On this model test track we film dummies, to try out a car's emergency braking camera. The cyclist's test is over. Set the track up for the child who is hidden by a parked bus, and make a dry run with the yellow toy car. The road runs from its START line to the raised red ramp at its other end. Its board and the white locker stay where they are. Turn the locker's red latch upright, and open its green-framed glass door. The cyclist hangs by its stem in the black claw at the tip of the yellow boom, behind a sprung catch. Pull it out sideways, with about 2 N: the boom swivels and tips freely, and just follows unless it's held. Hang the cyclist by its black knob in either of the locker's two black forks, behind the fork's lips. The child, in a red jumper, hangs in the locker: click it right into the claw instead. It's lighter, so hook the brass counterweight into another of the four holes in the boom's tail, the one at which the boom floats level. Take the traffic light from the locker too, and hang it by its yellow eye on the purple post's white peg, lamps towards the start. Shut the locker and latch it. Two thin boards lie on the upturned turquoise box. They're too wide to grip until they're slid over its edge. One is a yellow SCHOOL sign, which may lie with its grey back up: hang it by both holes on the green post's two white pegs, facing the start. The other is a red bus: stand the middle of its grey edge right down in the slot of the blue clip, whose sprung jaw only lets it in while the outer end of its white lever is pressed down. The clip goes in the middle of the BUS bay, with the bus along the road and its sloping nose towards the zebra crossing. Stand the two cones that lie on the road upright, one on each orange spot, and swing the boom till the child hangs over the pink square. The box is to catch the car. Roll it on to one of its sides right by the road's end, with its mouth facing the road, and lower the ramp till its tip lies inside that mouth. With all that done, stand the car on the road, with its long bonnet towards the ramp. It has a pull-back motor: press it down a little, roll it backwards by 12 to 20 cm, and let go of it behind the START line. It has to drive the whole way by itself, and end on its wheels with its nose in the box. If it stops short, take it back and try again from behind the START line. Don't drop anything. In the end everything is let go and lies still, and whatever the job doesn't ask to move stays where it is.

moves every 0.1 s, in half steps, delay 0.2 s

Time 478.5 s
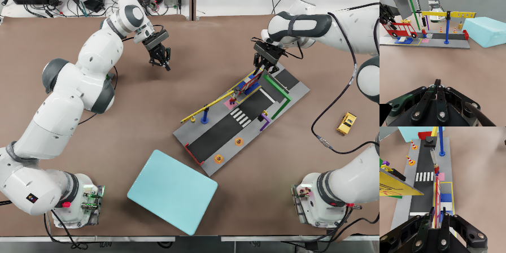C570 R579737401471591471436504577024e623609323 L471743415548569447426500433000e410658342

R505492491
R507496492
R506500494
R506502494
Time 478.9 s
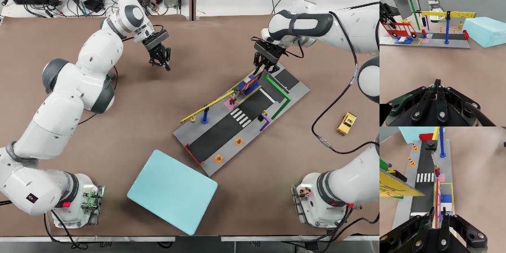C570 R579736400471591470436504577024e623609322 L471743415548569447426500433000e410658342

R504504493
R503490495
R502476496
R504460502
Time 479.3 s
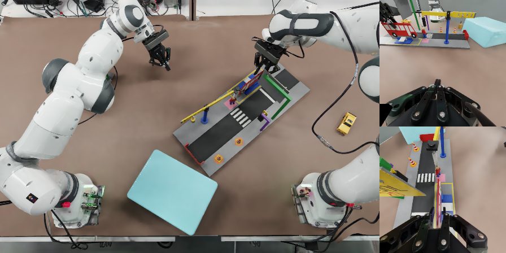C570 R580736399471591470436505577024e623608321 L471743415548569447426500433000e410658342

R509450505
R508428523
R506410540
R492400561
